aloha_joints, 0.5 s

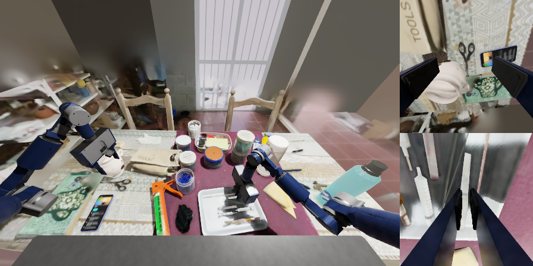R joints -59 76 51 -92 31 107 -62, 437 -210 23, 1 0 -100, 98 20 1, 11. L joints -130 -62 117 -102 -46 121 64, 508 441 197, 1 0 -100, -99 16 -1, 86. Torso joints 554. Base. Camera 115 1 719, 78 0 -63, 0 -100 1
[-2.262, -1.086, 2.048, -1.775, -0.801, 2.120, 1.110, 1.00, -1.029, 1.320, 0.895, -1.602, 0.533, 1.866, -1.079, 0.12, 0.554, 0.000, 0.000, 0.000]

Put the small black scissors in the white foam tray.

[-2.262, -1.086, 2.048, -1.775, -0.801, 2.120, 1.110, 1.00, -1.029, 1.320, 0.895, -1.602, 0.532, 1.865, -1.079, 0.26, 0.554, 0.000, 0.000, 0.000]
